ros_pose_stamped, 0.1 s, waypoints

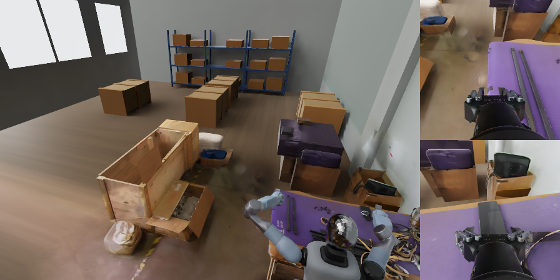R 842 -533 38, 72 -16 -67, -19 -98 2, 103. L 623 311 115, 57 -1 -82, 1 -100 1, 42. Camera -922 442 1565, 84 27 -47, 31 -95 0
right_pose: {position: {x: 0.8420, y: -0.5331, z: 0.0379}, orientation: {x: 0.911, y: -0.081, z: 0.400, w: 0.049}}
right_gripper: {position: 0.1031}
left_pose: {position: {x: 0.6227, y: 0.3107, z: 0.1149}, orientation: {x: 0.954, y: 0.004, z: 0.301, w: 0.004}}
left_gripper: {position: 0.0418}

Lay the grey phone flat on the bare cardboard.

right_pose: {position: {x: 0.8424, y: -0.5361, z: 0.0226}, orientation: {x: 0.909, y: -0.089, z: 0.404, w: 0.045}}
right_gripper: {position: 0.1030}
left_pose: {position: {x: 0.6227, y: 0.3110, z: 0.1148}, orientation: {x: 0.953, y: 0.002, z: 0.302, w: 0.002}}
left_gripper: {position: 0.0422}
